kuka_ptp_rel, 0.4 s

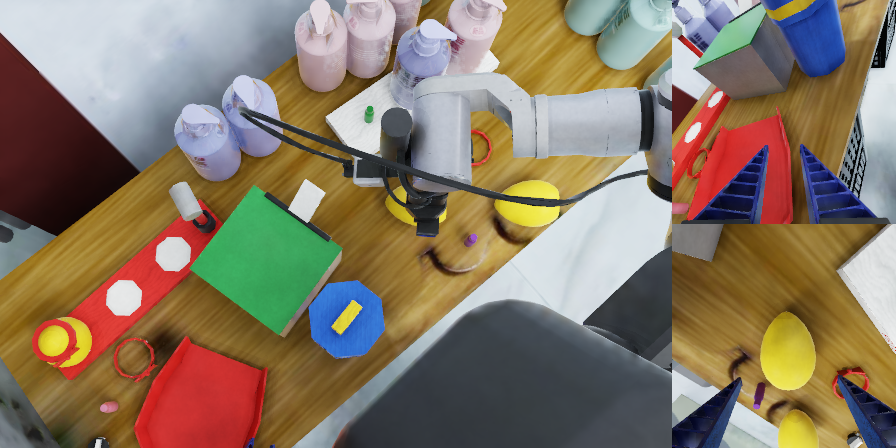R joints -28 -56 46 -104 -51 78 -87, 275 -279 102, 1 2 -100, 68 -73 0, 97. L joints 12 52 -58 -86 29 -34 132, 164 155 76, 59 -68 -43, -79 -39 -47, 33. Camera 173 -1 1135, 15 -14 -98, -68 -73 0

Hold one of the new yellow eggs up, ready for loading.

R: PTP_REL {A1 -0.23, A2 0.30, A3 0.79, A4 0.41, A5 0.70, A6 0.30, A7 -0.50}
R: GRIP(97.9)
L: GRIP(33.5)
